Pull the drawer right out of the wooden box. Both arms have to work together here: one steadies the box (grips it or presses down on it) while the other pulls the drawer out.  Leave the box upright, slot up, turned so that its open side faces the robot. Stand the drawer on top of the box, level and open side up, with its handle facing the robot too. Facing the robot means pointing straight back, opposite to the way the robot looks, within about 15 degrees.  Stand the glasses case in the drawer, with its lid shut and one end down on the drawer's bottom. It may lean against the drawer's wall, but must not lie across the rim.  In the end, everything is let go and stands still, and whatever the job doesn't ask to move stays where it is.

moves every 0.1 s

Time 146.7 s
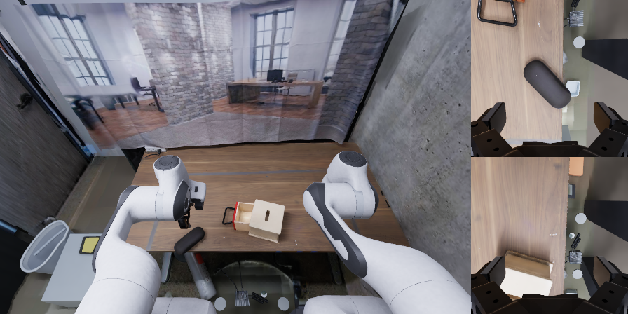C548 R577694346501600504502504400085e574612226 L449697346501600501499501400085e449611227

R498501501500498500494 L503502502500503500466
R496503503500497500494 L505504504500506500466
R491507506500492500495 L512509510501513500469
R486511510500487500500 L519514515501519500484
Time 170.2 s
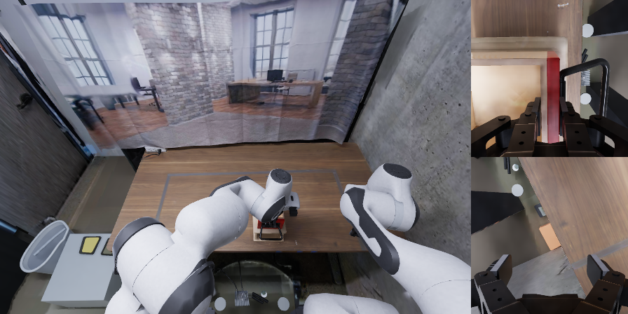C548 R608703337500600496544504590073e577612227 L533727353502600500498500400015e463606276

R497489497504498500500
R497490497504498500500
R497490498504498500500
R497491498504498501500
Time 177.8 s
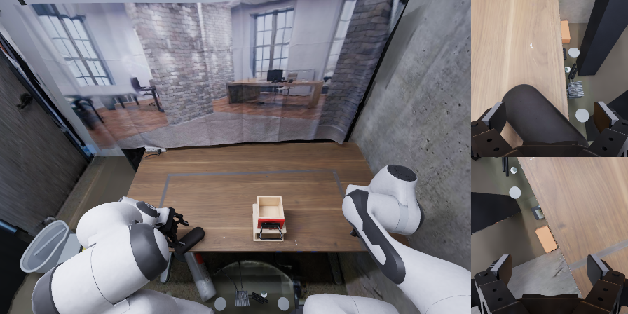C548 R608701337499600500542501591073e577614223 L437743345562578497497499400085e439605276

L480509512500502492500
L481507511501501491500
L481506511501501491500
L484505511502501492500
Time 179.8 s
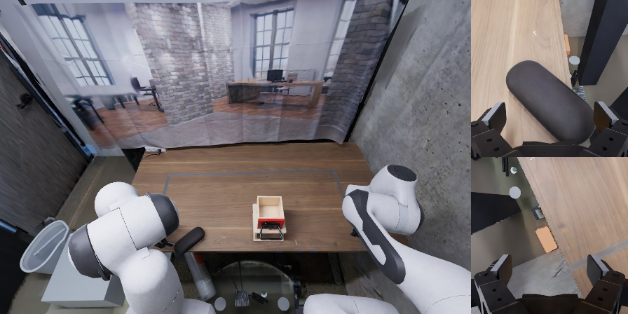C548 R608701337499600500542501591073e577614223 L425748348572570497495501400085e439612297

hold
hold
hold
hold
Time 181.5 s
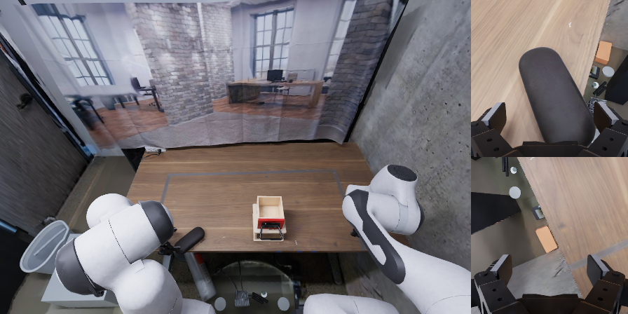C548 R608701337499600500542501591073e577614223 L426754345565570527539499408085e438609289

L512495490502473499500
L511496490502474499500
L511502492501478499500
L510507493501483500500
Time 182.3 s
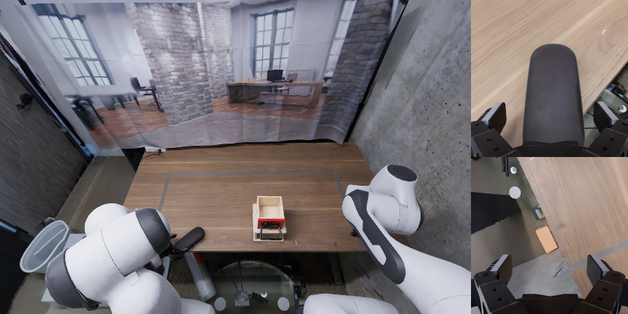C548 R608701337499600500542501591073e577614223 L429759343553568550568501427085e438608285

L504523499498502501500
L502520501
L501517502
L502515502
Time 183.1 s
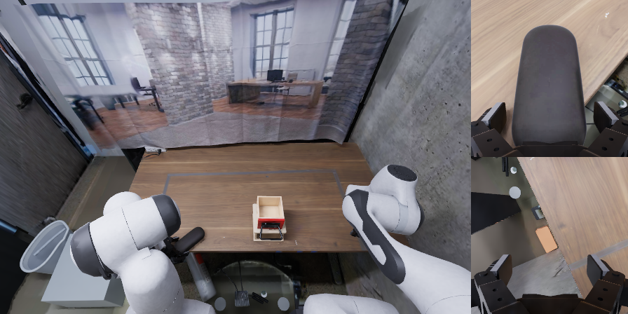C548 R608701337499600500542501591073e577614223 L430766343552570549568500427085e440612297

L502506502
L502504502
L502503503
L502503503
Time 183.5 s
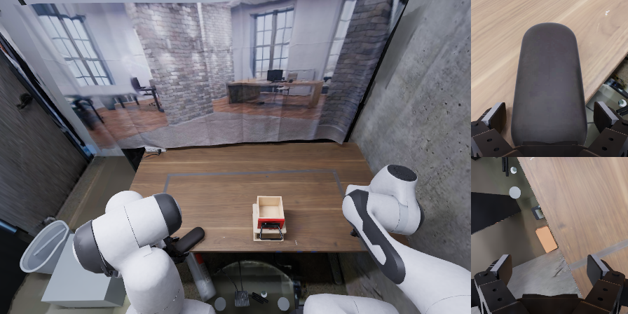C548 R608701337499600500542501591073e577614223 L430767343553570548567500426085e440613299

L501503502
L500502501
L498501500
L498500499
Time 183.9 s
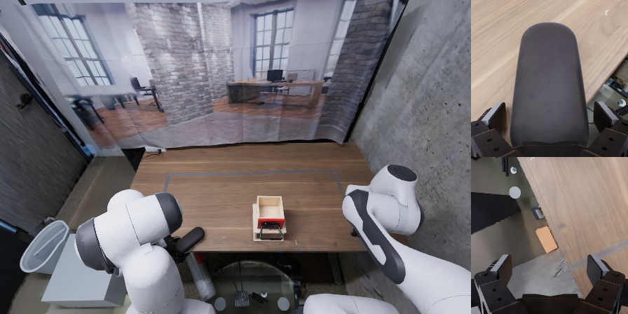C548 R608701337499600500542501591073e577614223 L430768343553570548567500426085e440613300

hold
hold
hold
hold
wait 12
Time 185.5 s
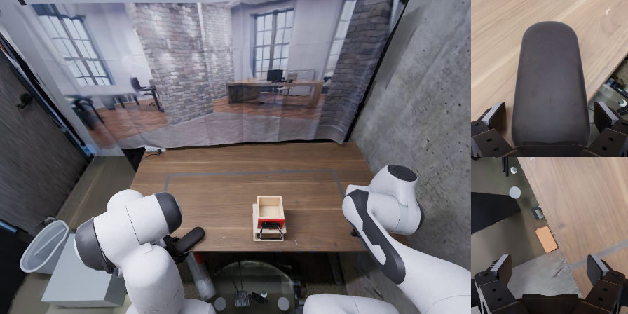C548 R608701337499600500542501591073e577614223 L430768343553570548567500426085e439614300

L501499500500500500460
L501499500500500500460
L501499500500500500460
L501499500500500500460
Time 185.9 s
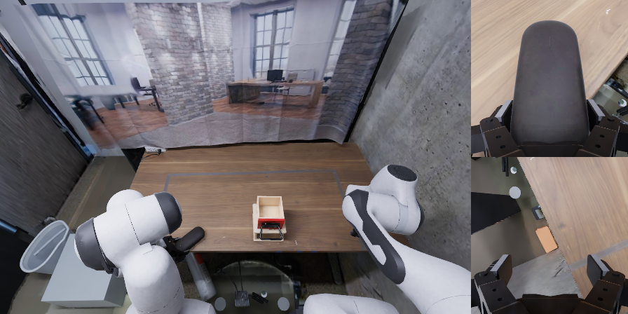C548 R608701337499600500542501591073e577614223 L430768343553570548567500426067e439613300

L501499500500500500460
L501499500500500500460
L502490500
L503481500
L506462501499503501490
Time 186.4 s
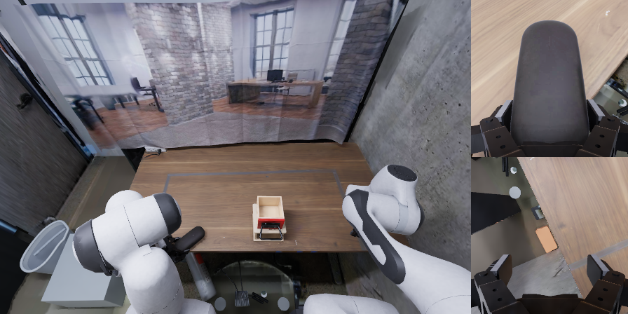C548 R608701337499600500542501591073e577614223 L430766343553570547566500425067e439612296

L510445501498504502490
L514435504498509504490
L520432505499512506490
L525437506499516508490
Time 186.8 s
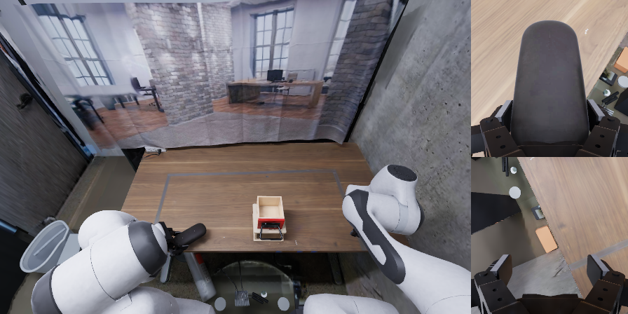C548 R608701337499600500542501591073e577614223 L433751344555575535555498417067e438605273

L528446505498518511490
L529455504497520512490
L527461503496520514490
L526466502496520514490
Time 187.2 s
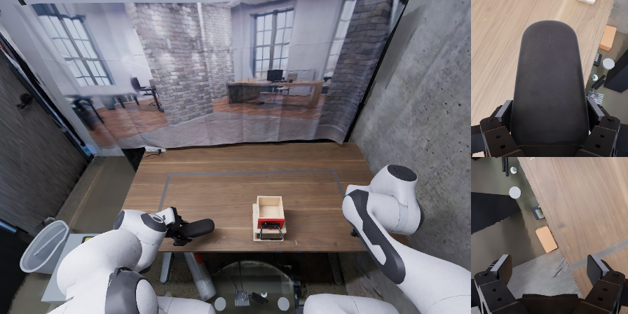C548 R608701337499600500542501591073e577614223 L442737347553582523538501407067e439605253

L526468502496521514490
L526467505496521514490
L526467508497521514490
L526467510498521514490
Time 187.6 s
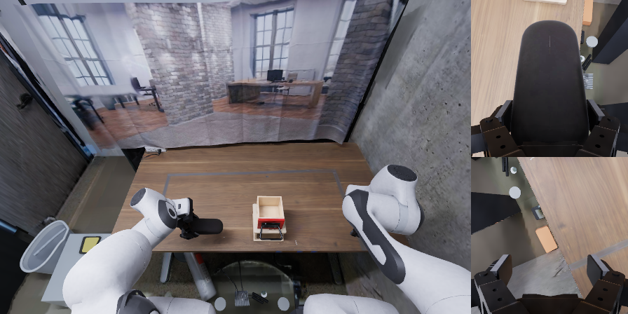C548 R608701337499600500542501591073e577614223 L452728349544589508514502401067e443605246

L527467510498522515490
L529467510499522515490
L531467511500522515490
L532467511501522515490
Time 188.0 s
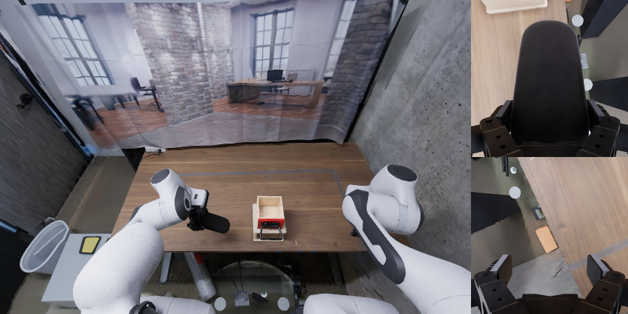C548 R608701337499600500542501591073e577614223 L462717352529596499486503401067e446605245

L532468511501522515490
L532468511502521514490
L532468512503521514490
L532468512504521514490
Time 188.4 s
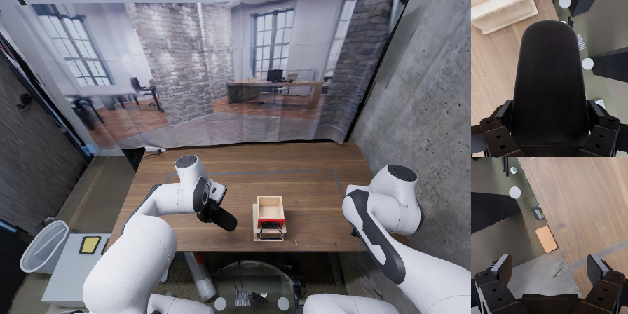C548 R608701337499600500542501591073e577614223 L471709355517599497465503406067e447605245

L532469513505522514490
L533470514506522514490
L533471515506522514490
L534474515506523513490
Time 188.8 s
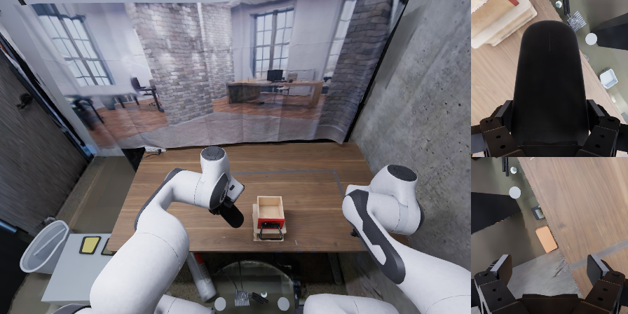C548 R608701337499600500542501591073e577614223 L483698358501600504441504419067e448605244

L535476517507524512490
L537479519507524512490
L539482520508524511490
L542486522508523510490
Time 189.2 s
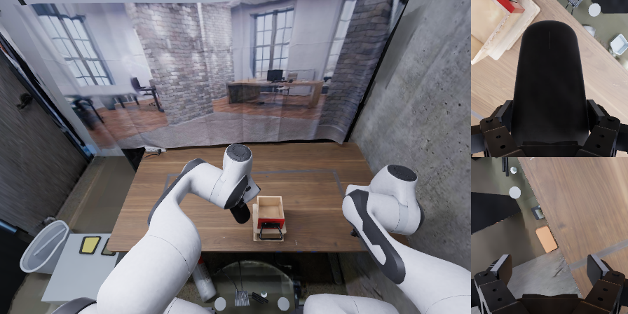C548 R608701337499600500542501591073e577614223 L493691361493599513425503434067e449605244

L544488523509524510490
L546492525510524509490
L548494525511524508490
L549498525511524506490
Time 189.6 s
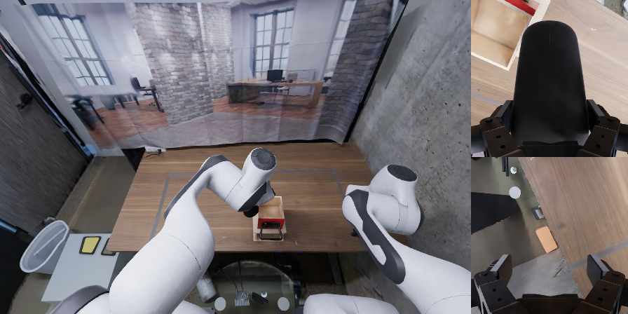C548 R608701337499600500542501591073e577614223 L507686366489595530410502457067e451605247

L549501525511524506490
L547504525511523505490
L544505523510521504490
L537506520508517503490
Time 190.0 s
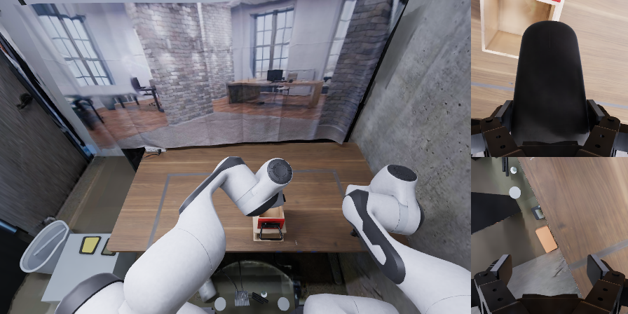C548 R608701337499600500542501591073e577614223 L520685371493590544402502479067e453604251

L531506518506514502490
L527506516505512502490
L524505515505511501490
L521505514504509501490
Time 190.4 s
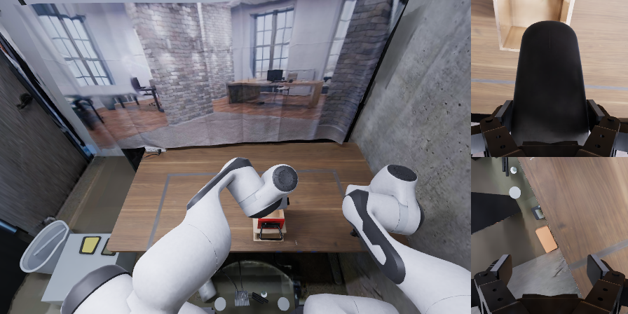C548 R608701337499600500542501591073e577614223 L526686374497587550400502490067e454604253

L518505513503508501490
L515506512502506501490
L515506512502506501490
L515506511502506501490
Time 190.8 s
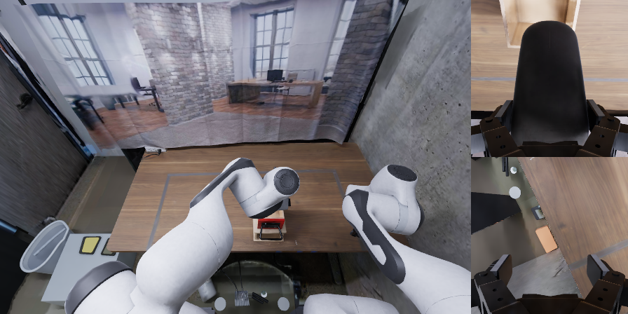C548 R608701337499600500542501591073e577614223 L529686375499585553400501497067e455604255

L515506512502506501490
L513506511502505500490
L510506510501503500490
L507506509
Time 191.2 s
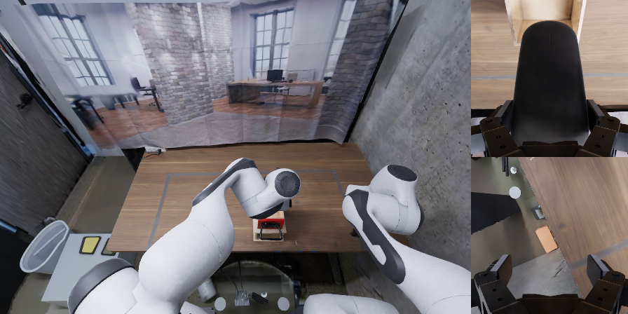C548 R608701337499600500542501591073e577614223 L532686376502584555400501501067e456604256

L505506509
L505505509
L505505509
L505505508
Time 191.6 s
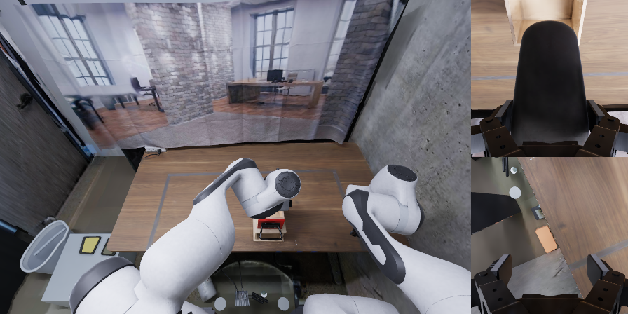C548 R608701337499600500542501591073e577614223 L533687376502584555400501502067e456604257

L504503508
L502501506
L500499504
L498498502
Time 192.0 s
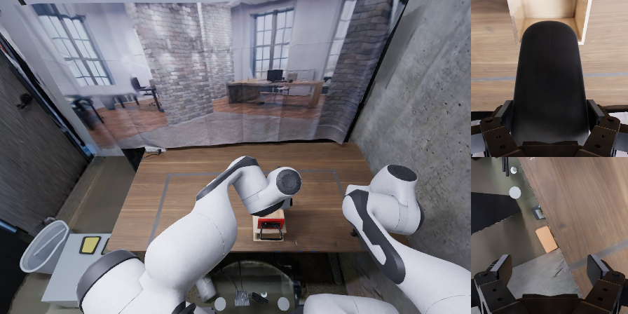C548 R608701337499600499542501591073e577614223 L534688378502584554400501503067e457604260

L498498500
L498498499
L498499498
L498499498
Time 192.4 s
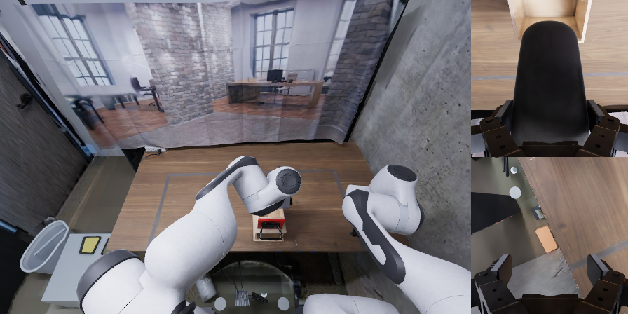C548 R608701337499600499542501591073e577614223 L534687379502584554400501502067e457604260

L498499498
L498499498
L498499498
L498499498
L498499498
L498499498
L498499498
L498499498
L498500498
L498501498
L498502498
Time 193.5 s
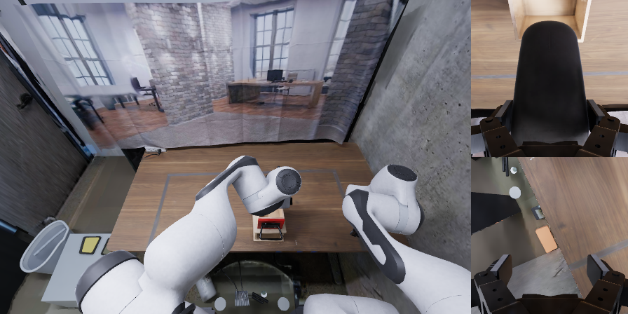C548 R608701337499600499542501591073e577614223 L534687379502584555400501502067e457604259

L499502499
L499501499
hold
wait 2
L501509500
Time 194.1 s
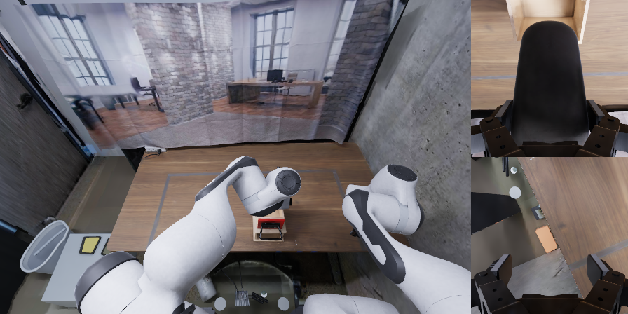C548 R608701337499600499542501591073e577614223 L533687378502584555400501502067e457604259

L502518501
L503532501
L504543502
L506542503
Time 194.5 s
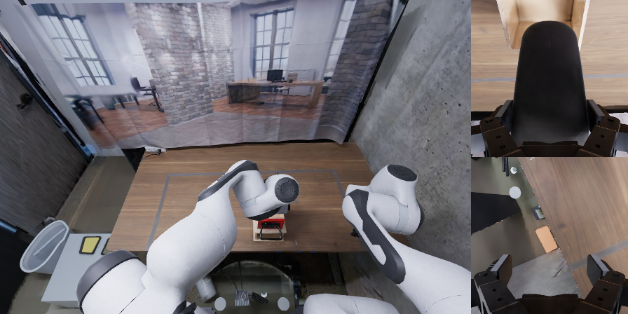C548 R608701337499600499542501591073e577614223 L532694377501583556400500502067e457604260

L508542504
L509537505
L509533506
L508529505
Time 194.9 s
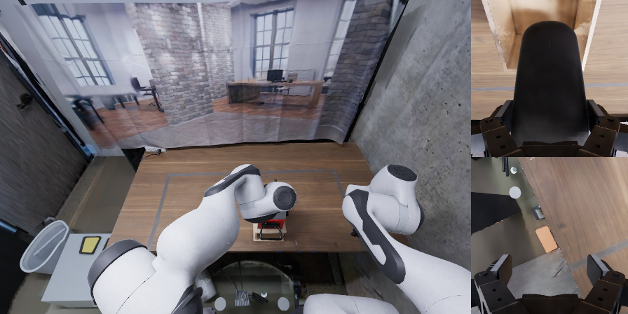C548 R608701337499600499542501591073e577614223 L532703377501583556400500502067e459604265

L508524505
L508520505
L508517505
L507516505
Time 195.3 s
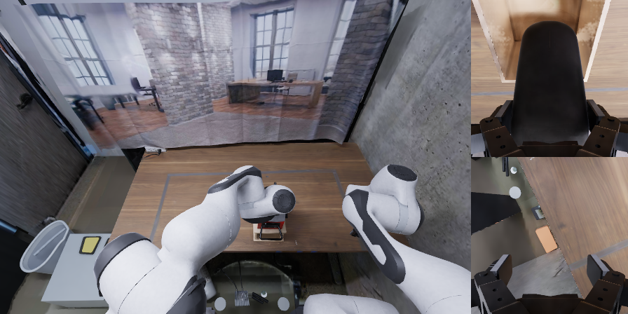C548 R608701337499600499542501591073e577614223 L532708377501583556400500502067e460604268

L507516504
L507516504
L507516504
L507513504
